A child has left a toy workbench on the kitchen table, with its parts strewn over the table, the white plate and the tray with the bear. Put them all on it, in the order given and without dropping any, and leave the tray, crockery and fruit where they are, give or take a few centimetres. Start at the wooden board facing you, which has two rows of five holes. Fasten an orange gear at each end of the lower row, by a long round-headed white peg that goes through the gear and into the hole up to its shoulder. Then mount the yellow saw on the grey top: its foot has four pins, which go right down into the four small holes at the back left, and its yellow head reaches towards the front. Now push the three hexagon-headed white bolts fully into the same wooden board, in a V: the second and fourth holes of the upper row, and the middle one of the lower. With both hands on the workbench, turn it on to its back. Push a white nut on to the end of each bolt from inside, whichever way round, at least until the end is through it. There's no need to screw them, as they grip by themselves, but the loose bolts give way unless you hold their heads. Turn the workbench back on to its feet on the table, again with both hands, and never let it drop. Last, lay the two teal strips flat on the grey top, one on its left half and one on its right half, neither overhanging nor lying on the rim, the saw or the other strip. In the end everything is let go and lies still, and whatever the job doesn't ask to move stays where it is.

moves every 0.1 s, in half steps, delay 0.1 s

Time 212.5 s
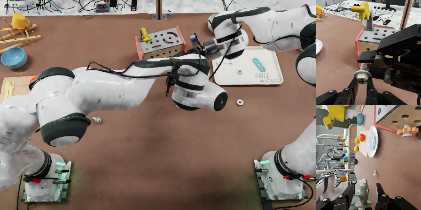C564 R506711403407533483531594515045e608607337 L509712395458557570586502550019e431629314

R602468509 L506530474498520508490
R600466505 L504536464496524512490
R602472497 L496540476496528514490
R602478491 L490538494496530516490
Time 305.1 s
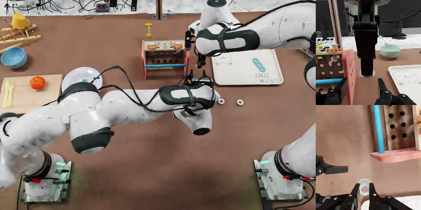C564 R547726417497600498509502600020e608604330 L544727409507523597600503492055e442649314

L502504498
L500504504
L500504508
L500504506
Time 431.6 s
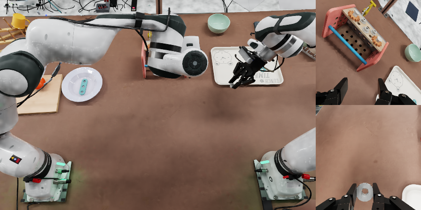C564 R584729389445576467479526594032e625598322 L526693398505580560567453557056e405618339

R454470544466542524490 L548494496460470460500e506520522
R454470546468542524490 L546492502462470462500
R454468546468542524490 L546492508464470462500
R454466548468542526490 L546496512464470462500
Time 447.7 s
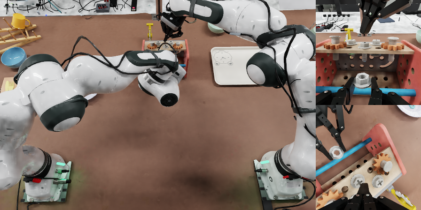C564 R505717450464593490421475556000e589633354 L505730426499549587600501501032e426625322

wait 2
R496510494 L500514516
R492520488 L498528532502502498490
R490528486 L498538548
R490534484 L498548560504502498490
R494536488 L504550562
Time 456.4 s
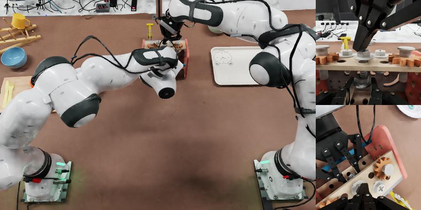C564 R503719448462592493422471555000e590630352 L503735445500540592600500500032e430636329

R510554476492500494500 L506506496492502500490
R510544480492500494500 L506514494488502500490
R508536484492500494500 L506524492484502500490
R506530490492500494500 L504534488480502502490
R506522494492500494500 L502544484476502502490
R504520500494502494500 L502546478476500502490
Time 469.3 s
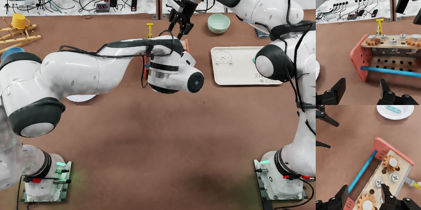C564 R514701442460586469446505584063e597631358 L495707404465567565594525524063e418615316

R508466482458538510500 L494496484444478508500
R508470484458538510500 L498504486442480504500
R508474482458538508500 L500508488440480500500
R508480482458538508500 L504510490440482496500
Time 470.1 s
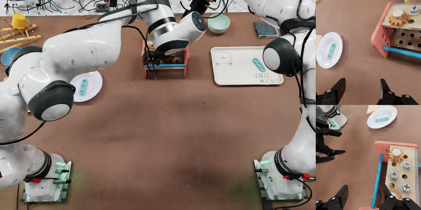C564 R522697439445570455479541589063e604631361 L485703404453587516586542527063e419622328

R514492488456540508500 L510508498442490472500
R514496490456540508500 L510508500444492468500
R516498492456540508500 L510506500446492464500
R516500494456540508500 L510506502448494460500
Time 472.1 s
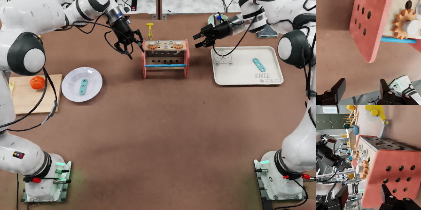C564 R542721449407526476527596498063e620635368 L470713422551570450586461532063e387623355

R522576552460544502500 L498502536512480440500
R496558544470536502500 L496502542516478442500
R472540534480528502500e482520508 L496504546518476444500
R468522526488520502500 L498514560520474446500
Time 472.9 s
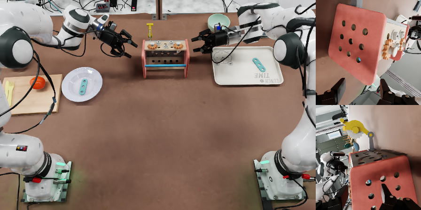C564 R541732454403521488524593473063e620641371 L465721435585544470553423535063e376625360

R500506520500512498500 L510530590520476464500
R500506514500508498500 L508530594520478464500
R500506506 L508526592518478466500
R500506500 L510520588516480470500
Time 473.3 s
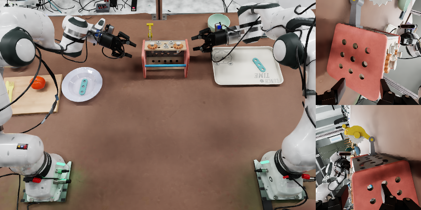C564 R541733457403522493523593472063e619641371 L463729443591535480540415533063e373632365

R500504496 L510512582514482472500
R502502496 L512506574514484476500
L520498564512486480500
L524492554508486482500
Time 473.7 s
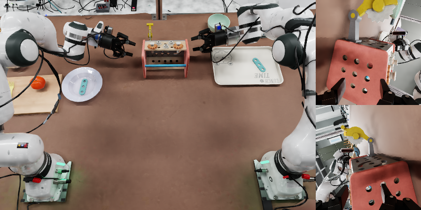C564 R541733457403522493523593471063e619641371 L463733449594529485532410530063e371638369

L530488546508488484500
L530486542506488486500
L530488542506488486500
L530490542506488486500
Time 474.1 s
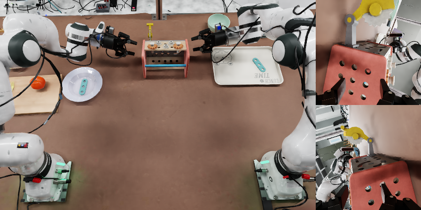C564 R541734457403522493523593471063e619641371 L465734452596526487529409529063e371642371

L526490540506488488500
L520490536506490490500
L516490534506490490500
L514488534506490490500
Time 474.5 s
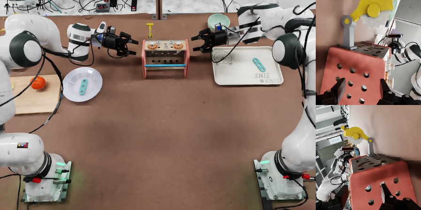C564 R541734457403522493523593471063e619641371 L467734452596525488527408529063e371643371

L514488532506490490500
L514488532504490490500
L512492526504492492500
L508496518502496494500
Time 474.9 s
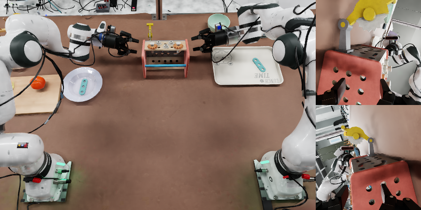C564 R541733457403522493523593471063e619641370 L468733455597523491524407528063e371643371

L502498510
L500498506
hold
L498496498
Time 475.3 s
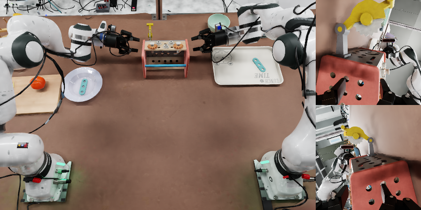C564 R541733456403522493523593471063e619641370 L469733457597521493522406527063e372645372

L498496496
L498496496
L498498496
R490498500 L506496496
R480498500500500502500 L516496494
R472498500 L524498494
R468498500502502502500 L526500496500502500500
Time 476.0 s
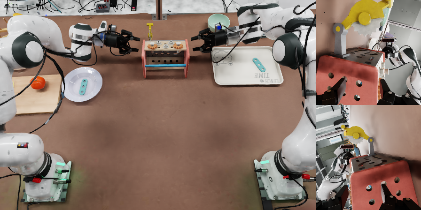C564 R541733456403522493523593472063e619641370 L470733457598521493522406527063e372645372

R474500502 L520504500
R474504504 L520508502
R476506506 L520508504
R478508506 L518510504
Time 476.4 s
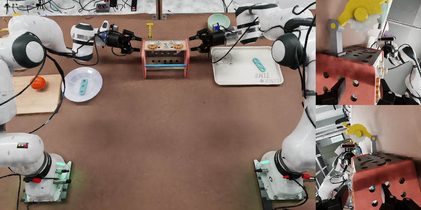C564 R537732456402520493521594472063e618641370 L472732456598519492521406527063e372646372

R476508506 L522510504
R474508508 L524510506
R478508508 L522508506
R482508508 L516508506
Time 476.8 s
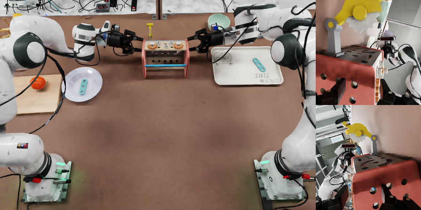C564 R535732455402520493521594472063e617641370 L474732456598519491521406526063e373646372

R486506508 L512508506
R490506510 L508508506
R490506508 L506510506
R494504506 L506510506
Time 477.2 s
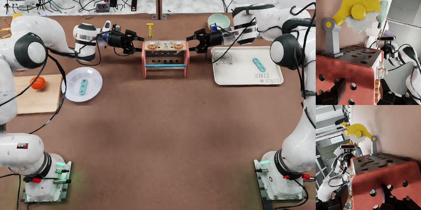C564 R534732456402521494522594472063e617641370 L475732456598519491521406526063e374646372

R496502506 L506508504
R498502504 L506506504
R500500504 L502502502
R500500504
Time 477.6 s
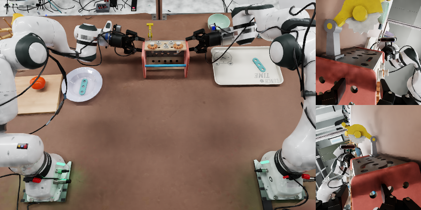C564 R533733456402521494522593472063e616641370 L476733456598520492522406526063e374647373

R500502504
L496502500
hold
hold
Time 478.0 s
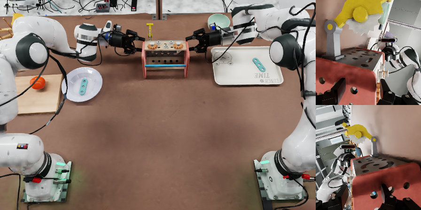C564 R533732456402521494522594473063e616641370 L476733457598521492522406527063e374647373

hold
hold
hold
hold
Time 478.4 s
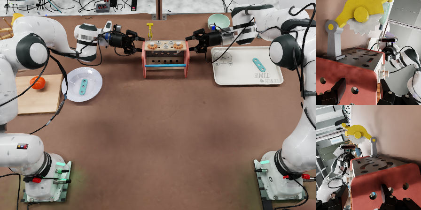C564 R533733456402521494522594473063e616641370 L476733457598521492522406527063e375647373

hold
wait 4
R494498498 L502498498
R488498498498500502490 L506498498500500500490
R482498498498498502490 L508498498500500500490
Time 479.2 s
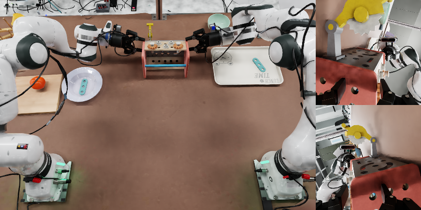C564 R533733456402521494522594472063e616642370 L476733457597521492522406527063e375647373

R484498498498498502490 L508498498500500500490
R482496498 L510496498
R482496498 L510498496
R482496498 L510498496
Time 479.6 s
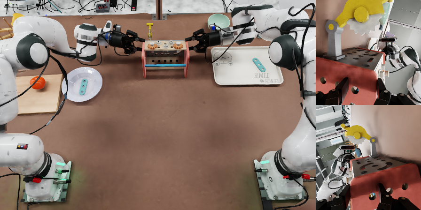C564 R533733457402521494522593472053e616642370 L476733457597521492522406527053e375647373

R482496498 L510498496
R482496496 L510498496
R482496496 L510498496
R482496496 L510498496
R482496496 L510498496
R438496496 L552498496
R434496496 L558498496
R432496496 L562498496
R432496494 L564498492
R432496492 L566498490
R432496490 L568498490
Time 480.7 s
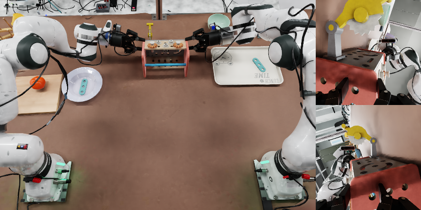C564 R533733458402522495522593471053e616642371 L476733458597522493523407528053e375647373

R432496490 L568498490
R432496488 L568498488
R432496488 L568498488
R432496486 L570498488
R432496486 L568498488
R432496486 L568498488
R432496486 L568498488
R432496486 L568498488
R432496486 L568498488
R432496486 L568498488
R432496486 L568498488
R432496486 L568498488
R432482486 L568484488
R432470486 L570472488
R430448482506496502500 L570450482508502498500
R428426474512496502500 L568428478512504498500
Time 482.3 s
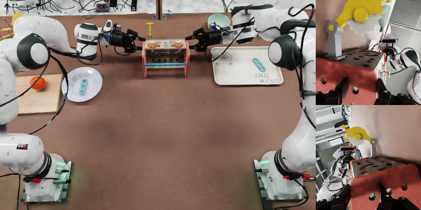C564 R533733459403522496523593471053e616642370 L477733459597523494523407527053e375647372

R424400462526494504500 L566402464526504496500
R420376444538492506500 L562378448538506494500
R420390438532492506500 L562392444532506492500
R420398428534494508500 L560398434534506492500
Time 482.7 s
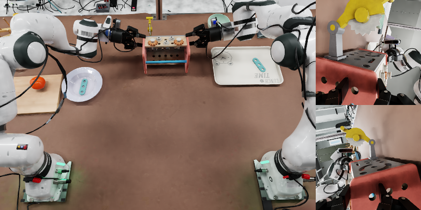C564 R533727461403525499525595482053e616637368 L477727460597526497526405516053e376642370

R418408424538494508500 L558408428538506490500
R418418420544492510500 L558416426544506490500
R416420416548492510500 L556418422546506488500
R416422416548492510500 L556420422548506490500
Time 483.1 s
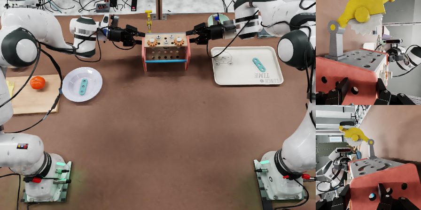C564 R533720457404527503527596501053e615628362 L477720456596527502527404497053e375632365

R416424416550492510500 L556422420550508490500
R416426414550492510500 L556426420550508490500
R418430414550490510500 L556428420550510490500
R418434414550490510500 L556434420552510490500
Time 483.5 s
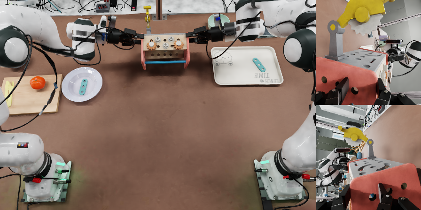C564 R532717453404526509527593525053e615622357 L476716452596527509528408474053e373625360

R416438414552490510500 L558438420552510490500
R416442414552488510500 L558444420552510492500
R416446414552488510500 L558448420552512492500
R416450414552488510500 L558452420552512492500
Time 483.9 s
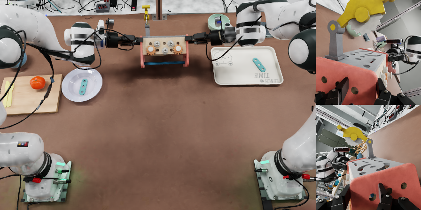C564 R531715448404523515527584547053e615618353 L475715447596525515529417453053e372620356

R418454416554488508500 L560454422554512492500
R418458418554488508500 L560460420554514492500
R418460418554488508500 L560464420554514492500
R418462418554486508500 L562466420554514490500
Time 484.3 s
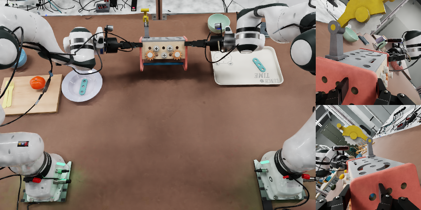C564 R530717443404520519528570566053e615616351 L474716443595523521531432434053e372618354

R418462418554486508500 L562466420554516490500
R418460420552484510500 L564464422552516490500
R418460422548484510500 L564460428548516490500
R420458424542484512500 L566458432544516490500
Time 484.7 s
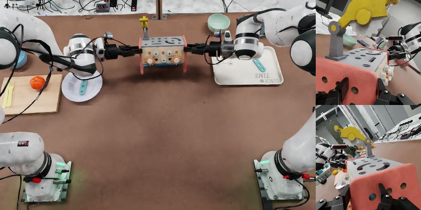C564 R529720440404517524529552580053e614616351 L473719438595519525532449420053e372617353

R420458428538484512500 L568456436538516488500
R420458430534484512500 L568456440536516488500
R418460432532482512500 L568456444534516488500
R418460434530482512500 L568458446530514488500
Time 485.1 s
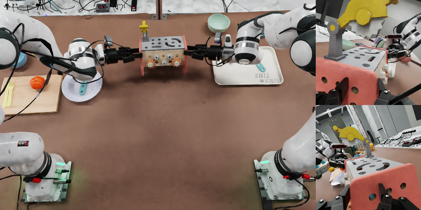C564 R529721437404514526529539587053e614616351 L473721435595516527531463413053e372617353

R420462434526482512500 L570458450528514488500
R420462438520484512500 L570456454522514488500
R422460440516484512500 L572454458516514488500
R422458442512484510500 L574452460514514488500
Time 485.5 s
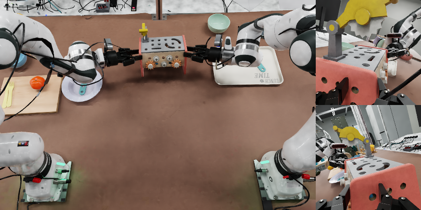C564 R529721436404512526529532590053e614616351 L473722433595515528531470410053e372617353

R422458444510484510500 L576452462512514488500
R422458444510482510500 L576452460512514488500
R422458444510482510500 L576454460510514488500
R422458444510482510500 L576454460510514488500
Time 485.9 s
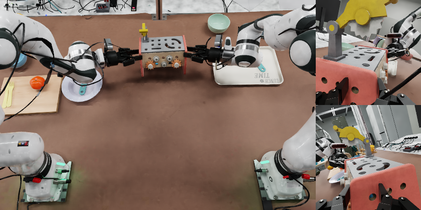C564 R529722435404511526529531591053e614616351 L473722433595515528531471410053e372617353

R422458444510482510500 L576454460510514488500
R422458444510482510500 L576454460510514488500
R422458444510482510500 L576454460510514488500
R422458444510482510500 L576454460510514488500
R422458444510482510500 L576454460510514488500
R422458444510482510500 L576454460512514488500
R424458444510482510500 L578454460512514488500
R424462440512482510500 L580460456514516488500
R426468438514482510500 L584466452514516488500
R426474434516482510500 L586470448516516488500
R428478432518482512500 L586474446518516488500
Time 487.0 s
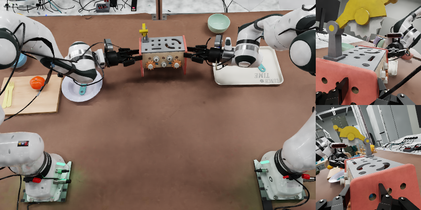C564 R529722435404512526529530591053e614617351 L473722433595515528531472409053e372617354

R428480432518484512500 L586474446518516488500
R426478432518484512500 L586474446518514488500
R426478432518484512500 L586474448518514488500
R426478432516482512500 L584476446518516488500
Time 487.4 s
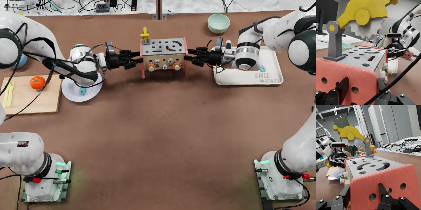C564 R530725434404510527529526592053e614617352 L474724431595514529531475408053e372619355

R426482432516482510500 L584478444518516488500e540508502
R426486432516482510500 L584482444516516488500e544510502
R428488432514484510500 L584486444516516490500
R428492430514484510500 L586488442516516492500
